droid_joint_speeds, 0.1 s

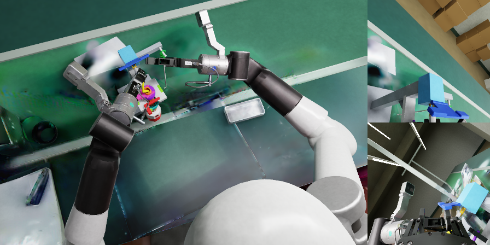R joints 36 42 -31 -82 109 34 28, 551 -91 359, 45 86 24, 54 -5 -84, 34. L joints -53 14 42 -97 -118 19 64, 560 -46 311, 67 -53 -53, 0 -71 71, 12. Camera 153 50 1059, 28 -17 -95, -52 -86 0

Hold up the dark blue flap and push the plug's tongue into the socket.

[0.00, 0.00, 0.00, 0.00, 0.00, 0.00, 0.00, 0.50, -0.05, -0.01, 0.01, 0.13, 0.00, 0.04, -0.08, 1.00]
